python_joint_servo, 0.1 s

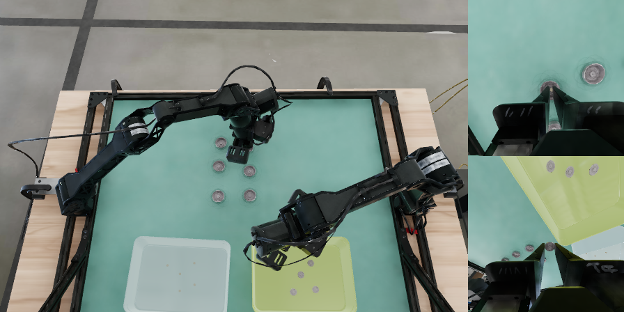R joints 19 108 92 -65 12 -129, -96 -84 122, 16 19 -97, -84 54 -3, 16. L joints 24 145 127 -65 7 39, 187 -17 24, -7 -16 -98, -96 27 2, 5. Camera -300 12 1017, 41 1 -91, 0 -100 -1
right.servo_j([0.338, 1.890, 1.600, -1.142, 0.212, -2.246])
right.gripper.move(0.016)
left.servo_j([0.416, 2.526, 2.212, -1.141, 0.130, 0.681])
left.gripper.move(0.005)

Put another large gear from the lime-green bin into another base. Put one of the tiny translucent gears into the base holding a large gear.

right.gripper.move(0.011)
left.servo_j([0.416, 2.529, 2.205, -1.131, 0.130, 0.680])
left.gripper.move(0.020)
